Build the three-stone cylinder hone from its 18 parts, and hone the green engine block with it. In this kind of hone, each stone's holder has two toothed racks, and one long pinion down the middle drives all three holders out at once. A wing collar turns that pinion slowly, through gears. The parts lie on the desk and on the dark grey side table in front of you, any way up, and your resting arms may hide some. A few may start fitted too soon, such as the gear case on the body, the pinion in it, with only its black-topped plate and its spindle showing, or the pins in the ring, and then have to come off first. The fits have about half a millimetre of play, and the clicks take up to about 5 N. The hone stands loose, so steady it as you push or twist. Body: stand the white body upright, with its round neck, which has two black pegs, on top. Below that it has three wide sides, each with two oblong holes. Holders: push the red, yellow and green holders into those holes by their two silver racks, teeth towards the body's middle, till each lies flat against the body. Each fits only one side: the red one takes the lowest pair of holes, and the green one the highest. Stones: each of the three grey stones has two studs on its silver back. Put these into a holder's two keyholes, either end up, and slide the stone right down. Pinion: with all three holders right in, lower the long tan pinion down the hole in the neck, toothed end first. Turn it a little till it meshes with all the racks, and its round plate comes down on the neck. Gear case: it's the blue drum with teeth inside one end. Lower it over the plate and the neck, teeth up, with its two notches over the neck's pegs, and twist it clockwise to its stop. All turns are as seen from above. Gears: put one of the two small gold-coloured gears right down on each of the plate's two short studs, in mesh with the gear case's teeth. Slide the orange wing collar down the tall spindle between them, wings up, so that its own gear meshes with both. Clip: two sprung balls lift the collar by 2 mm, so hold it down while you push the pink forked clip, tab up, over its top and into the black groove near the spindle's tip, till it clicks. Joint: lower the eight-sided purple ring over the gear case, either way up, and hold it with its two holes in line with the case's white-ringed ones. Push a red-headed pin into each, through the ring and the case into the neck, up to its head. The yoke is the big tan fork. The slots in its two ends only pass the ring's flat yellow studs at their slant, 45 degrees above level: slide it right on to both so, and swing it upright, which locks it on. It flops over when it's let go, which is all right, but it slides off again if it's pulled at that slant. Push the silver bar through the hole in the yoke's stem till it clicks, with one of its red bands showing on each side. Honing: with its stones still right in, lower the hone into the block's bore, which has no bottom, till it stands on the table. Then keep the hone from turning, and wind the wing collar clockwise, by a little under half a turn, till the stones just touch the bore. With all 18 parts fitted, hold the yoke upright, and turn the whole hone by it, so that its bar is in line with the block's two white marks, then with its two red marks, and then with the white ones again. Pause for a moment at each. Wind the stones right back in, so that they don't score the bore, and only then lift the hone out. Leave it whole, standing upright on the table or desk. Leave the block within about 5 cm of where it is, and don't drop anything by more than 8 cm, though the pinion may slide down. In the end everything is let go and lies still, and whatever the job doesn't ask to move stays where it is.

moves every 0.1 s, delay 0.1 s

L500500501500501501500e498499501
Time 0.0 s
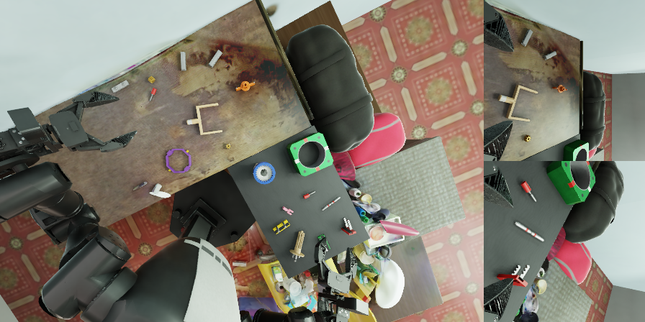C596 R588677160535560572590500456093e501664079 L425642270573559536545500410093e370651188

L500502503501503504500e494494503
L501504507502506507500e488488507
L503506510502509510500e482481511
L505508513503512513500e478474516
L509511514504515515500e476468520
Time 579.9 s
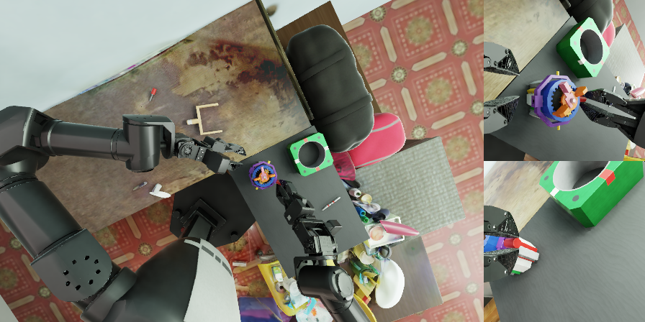C596 R535684212472582549459536416014e580605103 L501680236567571479464507407029e377606244

L467519581517489501500e483484490
L454519589521489503500e483479489
L442517591524491505500e484475489
L433511588527495508500e488470490
L427503583528500511500e493464493
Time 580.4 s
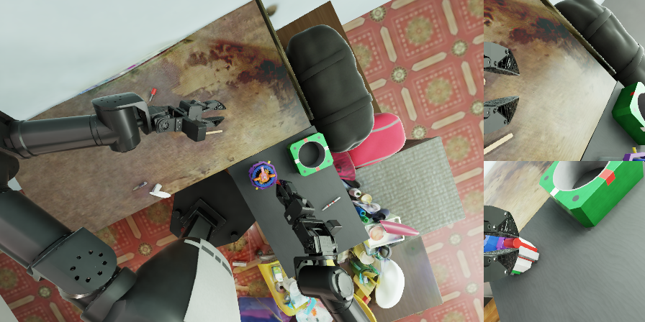C596 R535684212472582549459536416014e580605103 L481687280566573519478543412029e370596239

L428496572528506513500e499460496
L431491561528512516500e506459499
L439490546525518519500e513459503
L449491532520523520500e521461507
L458495518516528522500e529464510
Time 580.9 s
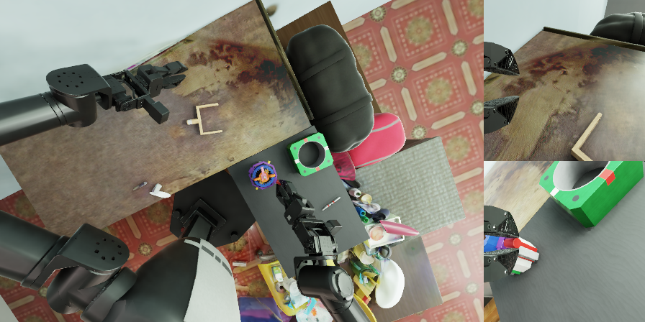C596 R535684212472582549459536416014e580605103 L449683312556572542448570451029e372577238

L464501507511531524500e536468513
L469506496505532525500e542474516
L472511489501532525500e546480517
L473514484497531525500e548488518
L473516481494529525500e548495517
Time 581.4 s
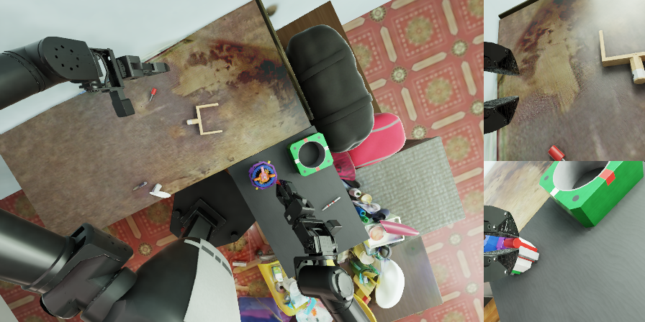C596 R535684212472582549459536416014e580605103 L432685311542588523409542503029e391563244

L473515481492526524500e547501516
L475513483491523522500e544506514
L478510485491520519500e539509512
L481508488492516516500e534510509
L485506490494512514500e527510507
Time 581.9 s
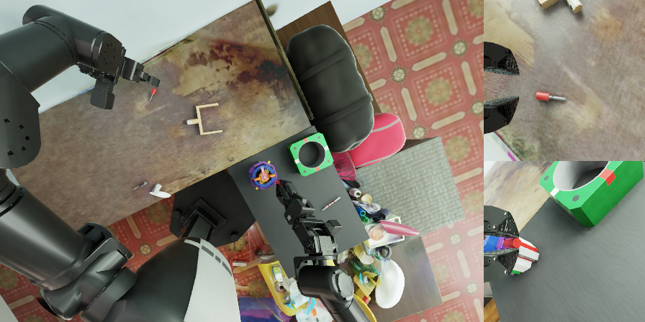C596 R535684212472582549459536416014e580605103 L419690302509600498409509540029e412564251

L489504493495509510500e520508505
L495503496497505506500e512506503
L498502498499501503500e505503501
L499501498
hold
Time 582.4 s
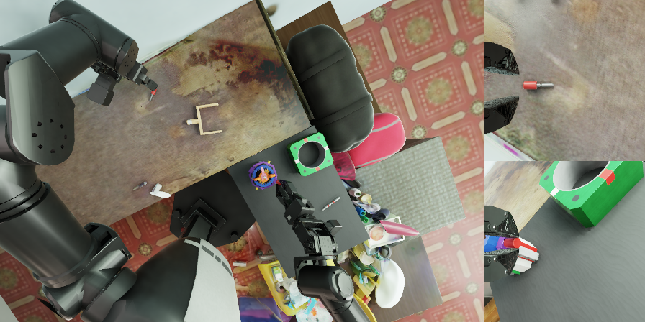C596 R535684212472582549459536416014e580605103 L415692300495600493413499549029e420567253

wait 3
L499507498
L499512498
L500515498499500499500
L500515499
L500515499
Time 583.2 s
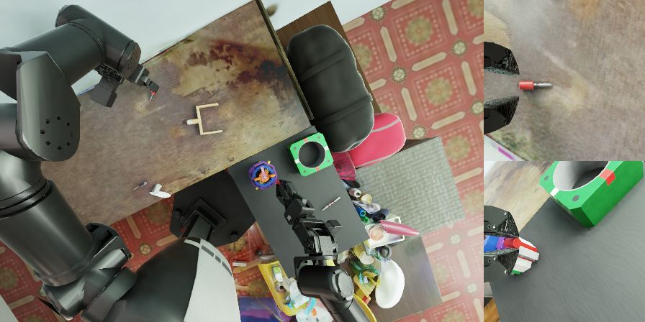C596 R535684212472582549459536416014e580605103 L415696300495600492413500549029e420569254

L500514498
L499510499
L500509499
L500510499
L500510499
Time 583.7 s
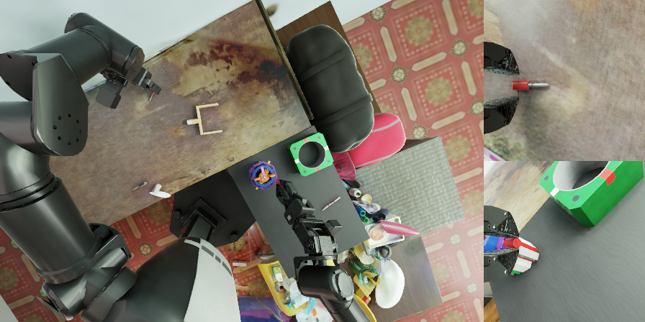C596 R535684212472582549459536416014e580605103 L414702299495600492413500550029e420573255

L500507499
L501503500500500500472
L500501500500500500472
L500500500500500499480
L501501500500500499488
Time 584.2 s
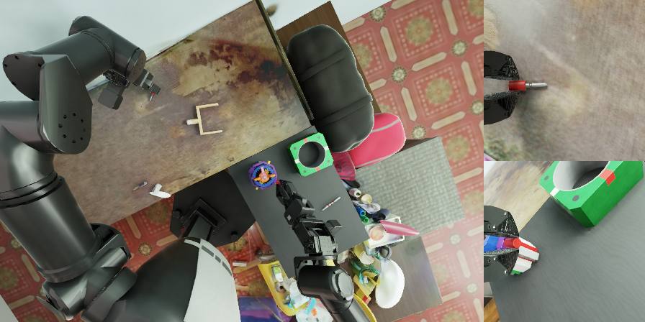C596 R535684212472582549459536416014e580605103 L414704299495600492413500550013e420574255

L501501500500500500488
L501500500500500500488
L501494500
L501489500
L499490500
L499489500
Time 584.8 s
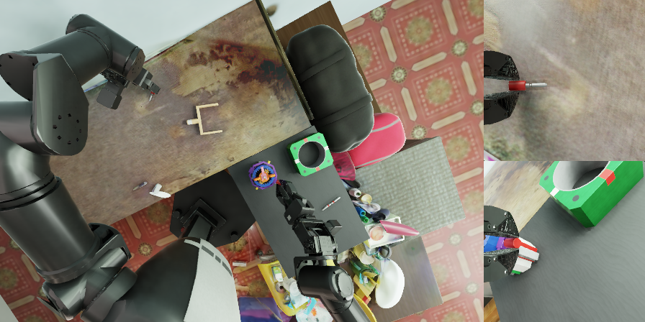C596 R535684212472582549459536416014e580605103 L415702299496600492413500549013e420573255

L499486500
L500484501
L500491501
L499497500
hold
